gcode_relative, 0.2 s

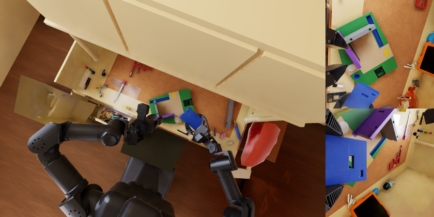R 536 -95 127, 50 73 -46, 86 -35 38, 86. L 453 91 211, 50 -28 -82, 4 -94 34, 30. Camera 413 46 1126, 11 4 -99, 38 -93 0

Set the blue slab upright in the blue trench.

T1 G91 G1 X-8.9 Y7.1 Z3.7 A0.2 B-1.5 C1.1 S45.2
T2 G91 G1 X-2.0 Y-1.3 Z3.3 A-1.2 B-0.4 C-1.9 S30.2
